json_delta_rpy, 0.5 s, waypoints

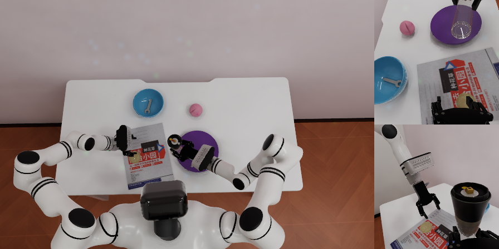R 317 -12 177, 49 74 -46, 83 -55 -1, 35. L 347 182 85, 18 -38 -91, -98 -3 -18, 61. Camera 10 -42 1392, 32 -1 -95, -2 -100 1

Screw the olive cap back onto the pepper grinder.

{"right": {"position": {"x": -0.1, "y": 0.0, "z": -0.3}, "grip": 0.00}, "left": {"position": {"x": -37.2, "y": 7.1, "z": -51.6}, "rotation": {"roll": -8.4, "pitch": 9.7, "yaw": 14.9}, "grip": 1.00}}
